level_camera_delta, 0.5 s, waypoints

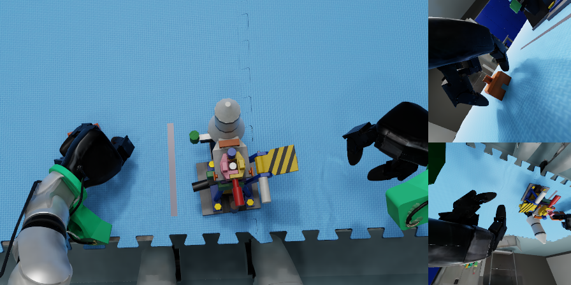R 221 852 223, -33 93 -18, -78 -15 61, 23, tips -2 68 133, -3 97 132, -43 38 56. L -212 1006 285, -35 76 55, -90 -11 -41, 75, tips 5 -42 136, 2 -126 138, -37 -38 67. Camera 1040, 0 96 29, 100 0 0

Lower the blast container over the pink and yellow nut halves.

R500500500500500500507t500500500i500500500m500500500 L491506504500499500506i500500500m500500500
